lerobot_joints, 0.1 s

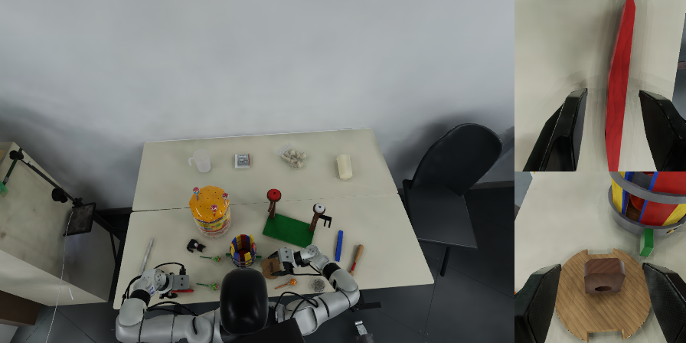R joints -43 -67 59 7 46 -17 58, 220 -89 38, -6 87 -49, 100 6 -2, 58. L joints 65 103 41 -8 -21 -9 -53, 154 277 15, -1 -26 -97, -100 2 1, 37. Camera -106 -13 1159, 57 -3 -82, -5 -100 0
{"right_j1.pos": -43.2, "right_j2.pos": -67.4, "right_j3.pos": 58.6, "right_j4.pos": 6.8, "right_j5.pos": 46.2, "right_j6.pos": -17.0, "right_j7.pos": 58.0, "right_grip.pos": 71, "left_j1.pos": 64.7, "left_j2.pos": 103.4, "left_j3.pos": 41.2, "left_j4.pos": -8.2, "left_j5.pos": -20.7, "left_j6.pos": -8.7, "left_j7.pos": -52.9, "left_grip.pos": 46}

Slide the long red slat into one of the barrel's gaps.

{"right_j1.pos": -43.4, "right_j2.pos": -67.2, "right_j3.pos": 58.9, "right_j4.pos": 6.6, "right_j5.pos": 45.7, "right_j6.pos": -17.0, "right_j7.pos": 58.0, "right_grip.pos": 72, "left_j1.pos": 64.7, "left_j2.pos": 103.4, "left_j3.pos": 41.2, "left_j4.pos": -8.2, "left_j5.pos": -20.7, "left_j6.pos": -8.7, "left_j7.pos": -52.9, "left_grip.pos": 46}
